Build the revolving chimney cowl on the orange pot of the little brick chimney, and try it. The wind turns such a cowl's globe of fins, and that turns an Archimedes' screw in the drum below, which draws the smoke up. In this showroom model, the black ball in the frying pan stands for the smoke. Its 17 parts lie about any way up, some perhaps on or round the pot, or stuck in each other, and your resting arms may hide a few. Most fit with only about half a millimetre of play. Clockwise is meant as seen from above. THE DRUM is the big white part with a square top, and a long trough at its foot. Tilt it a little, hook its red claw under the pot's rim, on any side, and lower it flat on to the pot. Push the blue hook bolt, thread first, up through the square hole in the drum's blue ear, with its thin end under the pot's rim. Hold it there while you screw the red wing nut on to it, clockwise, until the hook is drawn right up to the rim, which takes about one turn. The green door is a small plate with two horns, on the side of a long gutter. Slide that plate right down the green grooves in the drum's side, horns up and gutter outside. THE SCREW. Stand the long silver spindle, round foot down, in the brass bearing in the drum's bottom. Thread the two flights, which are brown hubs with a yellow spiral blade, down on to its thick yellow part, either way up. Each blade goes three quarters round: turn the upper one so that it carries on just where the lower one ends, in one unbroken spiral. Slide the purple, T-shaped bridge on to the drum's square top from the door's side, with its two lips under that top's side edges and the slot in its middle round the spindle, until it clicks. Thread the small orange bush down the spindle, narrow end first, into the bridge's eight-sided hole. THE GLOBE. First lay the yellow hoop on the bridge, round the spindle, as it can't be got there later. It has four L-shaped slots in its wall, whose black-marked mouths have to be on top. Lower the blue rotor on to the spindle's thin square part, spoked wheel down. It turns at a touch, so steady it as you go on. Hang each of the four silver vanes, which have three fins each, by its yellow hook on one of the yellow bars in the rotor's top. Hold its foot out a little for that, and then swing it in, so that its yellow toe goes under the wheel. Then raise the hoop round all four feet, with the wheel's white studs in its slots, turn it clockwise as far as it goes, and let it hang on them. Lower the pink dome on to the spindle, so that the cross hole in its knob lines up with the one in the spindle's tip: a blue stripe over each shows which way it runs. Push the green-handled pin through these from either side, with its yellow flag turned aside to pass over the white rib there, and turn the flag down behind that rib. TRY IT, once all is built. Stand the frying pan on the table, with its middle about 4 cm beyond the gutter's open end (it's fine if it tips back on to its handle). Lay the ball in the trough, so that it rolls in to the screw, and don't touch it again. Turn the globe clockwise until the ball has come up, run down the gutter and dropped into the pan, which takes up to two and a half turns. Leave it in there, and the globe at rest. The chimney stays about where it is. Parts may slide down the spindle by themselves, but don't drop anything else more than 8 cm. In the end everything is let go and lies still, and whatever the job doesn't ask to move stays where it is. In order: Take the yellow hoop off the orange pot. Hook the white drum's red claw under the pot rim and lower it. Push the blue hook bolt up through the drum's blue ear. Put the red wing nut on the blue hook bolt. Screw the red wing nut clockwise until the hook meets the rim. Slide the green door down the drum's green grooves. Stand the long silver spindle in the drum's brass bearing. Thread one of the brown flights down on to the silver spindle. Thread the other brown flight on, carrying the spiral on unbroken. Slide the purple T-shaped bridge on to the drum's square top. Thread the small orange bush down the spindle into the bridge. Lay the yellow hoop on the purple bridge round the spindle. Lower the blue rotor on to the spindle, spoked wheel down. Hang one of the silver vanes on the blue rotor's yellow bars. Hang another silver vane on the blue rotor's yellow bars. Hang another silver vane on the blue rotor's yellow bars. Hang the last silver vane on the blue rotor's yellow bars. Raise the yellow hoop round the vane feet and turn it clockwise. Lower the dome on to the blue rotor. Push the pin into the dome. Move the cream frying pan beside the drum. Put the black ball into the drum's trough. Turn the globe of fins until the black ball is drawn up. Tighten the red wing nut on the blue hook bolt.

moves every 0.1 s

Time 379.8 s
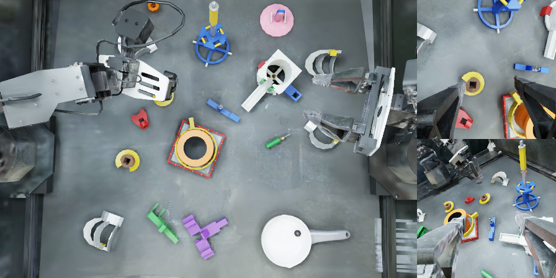C586 R544627279407524529535529589060 L478656295539587530589472464060

L511493506505504497468
L522486512511508494468
L534478516516513491480
L542470516519515488500
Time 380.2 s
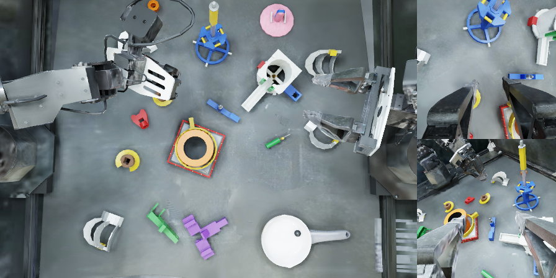C586 R544627279407524529535529589060 L484652299548580537583473452029

L547465512520518487500
L550462507521521486500
L551459499521523486500
L551458493520524487500
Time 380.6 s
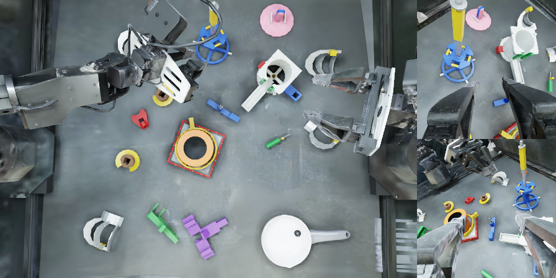C586 R544627279407524529535529589060 L500642301568562540564477427029

L549461484520526488500
L547461480519527488500
L543466472518529491500
L539468469518529492500
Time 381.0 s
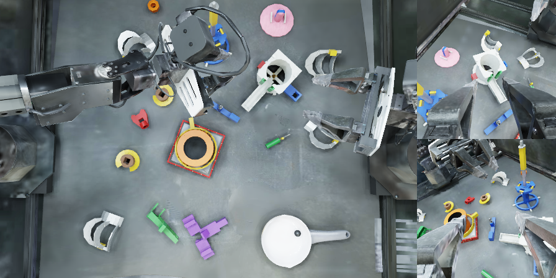C586 R544627279407524529535529589060 L514632294585546526535489407029

L534473462517530493500
L529477460516530495500
L523482457515530497500
L518487456516530499500
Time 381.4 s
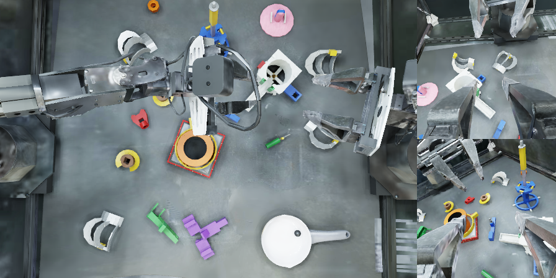C586 R544628279407524529535529589060 L523627280591541502499507400029

L512495456516531501500
L508499456515530503500
L501503461514529505500
L497508464514528507500
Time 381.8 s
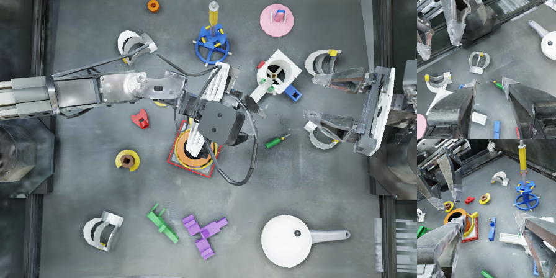C586 R544628279407524529535529589060 L525630267586547480466522409029

L491512469515527509500
L486517473515526510500
L483518480516525512500
L479521486516524514500
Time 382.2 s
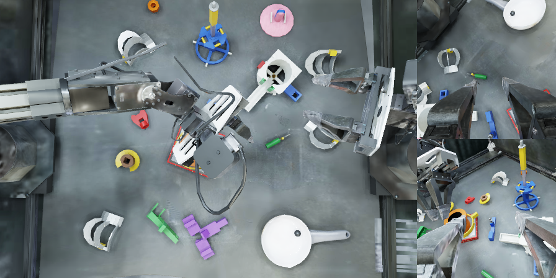C586 R544628279407524529535529589060 L519639257568564464435530431029

L476521495517522516500
L475521501517520516500
L473519509518518517500
L472518515519516518500
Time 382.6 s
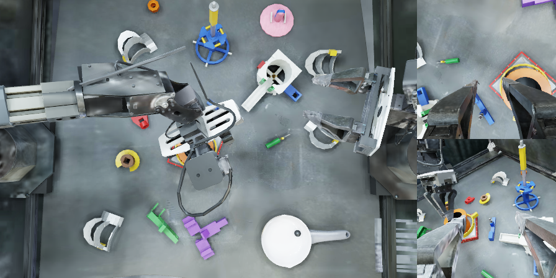C586 R544628279407524529535529589060 L508650257541584465413524457029

L472514522520514518500
L473511527520512518500
L477508528519509516500
L480507529518507515500
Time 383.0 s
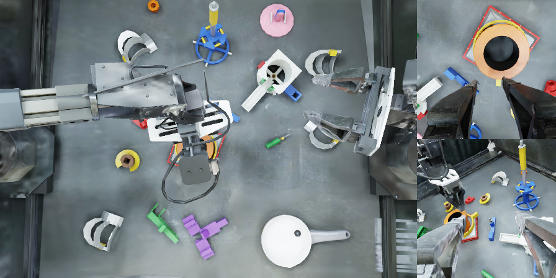C586 R544628279407524529535529589060 L496657268510598485403507478029

L486508522514505511500
L489509517511503508500
L495510511507502504500
L499511506504501501500
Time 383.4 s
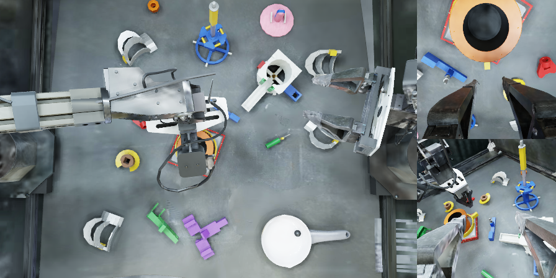C586 R544628279407524529535529589060 L491662274499600497401498483029

L501506502
L502501499
L502498498
L502498498
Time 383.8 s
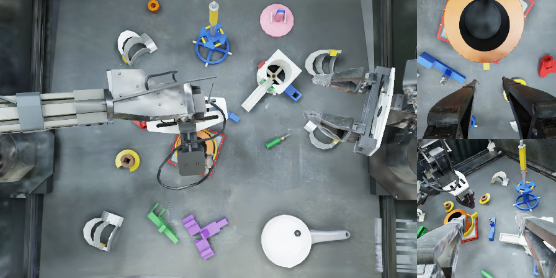C586 R544628279407524529535529589060 L491664275498600498401498484029

L502497498
L502497498
L503497498
L503497498
L503497498
L503496498
L503496498
L503496498
L503496498
L502497497
L502496499
L502496498
L501497498
L501497499
L501496499
L501496500
L501497499
L501496499
L501497499
L502496499
L501497499
L502505499
